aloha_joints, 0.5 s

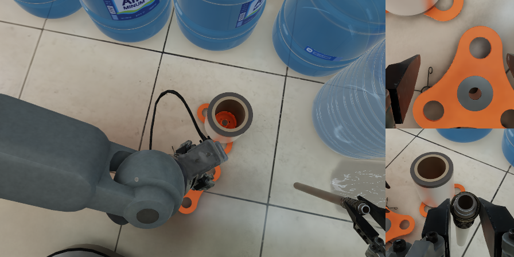R joints -37 -8 -40 128 62 1 -4, 355 -212 380, 55 55 -63, 71 -71 0, 22. L joints 12 -56 74 -104 -96 28 -49, 341 14 141, 28 -20 -94, -60 -80 -1, 67. Camera 290 28 772, 18 7 -98, 41 -91 1
[0.203, -0.978, 1.293, -1.810, -1.674, 0.482, -0.860, 0.66, -0.643, -0.131, -0.695, 2.227, 1.090, 0.013, -0.074, 0.22]

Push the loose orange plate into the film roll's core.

[0.224, -0.957, 1.424, -1.799, -1.587, 0.463, -0.779, 0.90, -0.643, -0.131, -0.695, 2.227, 1.090, 0.013, -0.074, 0.00]
